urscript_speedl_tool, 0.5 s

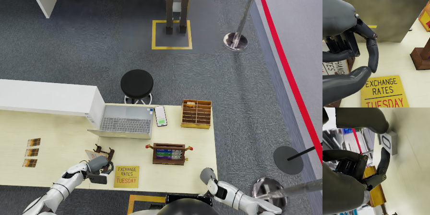R 294 1374 233, 45 84 31, -60 3 80, 24, tips 67 96 114, 66 121 143, 46 91 76, 21 106 83, 1 113 79. L -276 1178 238, 58 78 -24, -46 7 -88, 0, tips 58 -117 75, 55 -127 120, 32 -104 59, 13 -114 66, -8 -116 61. Camera 1385, 0 88 47, 100 0 0

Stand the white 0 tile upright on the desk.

speedl(in_tool([-0.009, -0.001, -0.016, 0.00, 0.00, 0.00]), a=5) # right
rq_move(255) # right
set_thumb([0.000, 0.000, 0.000]) # right
set_index([0.000, 0.000, 0.000]) # right
set_middle([0.000, 0.000, 0.000]) # right
set_ring([0.000, 0.000, 0.000]) # right
set_little([0.000, 0.000, 0.000]) # right
speedl(in_tool([0.000, 0.000, 0.000, 0.00, 0.00, 0.00]), a=5) # left
rq_move(255) # left
set_thumb([0.000, 0.000, 0.000]) # left
set_index([0.000, 0.000, 0.000]) # left
set_middle([0.000, 0.000, 0.000]) # left
set_ring([0.000, 0.000, 0.000]) # left
set_little([0.000, 0.000, 0.000]) # left
